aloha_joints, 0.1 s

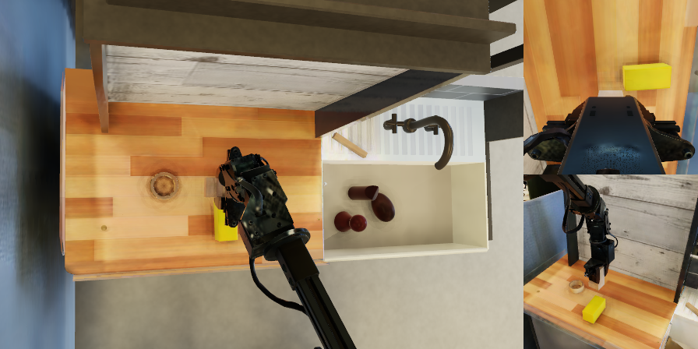R joints 19 29 4 0 56 109, 355 113 171, 0 -4 -100, -100 2 0, 28. Camera 342 258 792, 5 -30 -95, 1 -95 30
[0.325, 0.501, 0.070, 0.002, 0.986, 1.905, 0.50]

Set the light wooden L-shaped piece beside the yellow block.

[0.184, 0.433, 0.158, -0.003, 0.950, 1.794, 0.28]
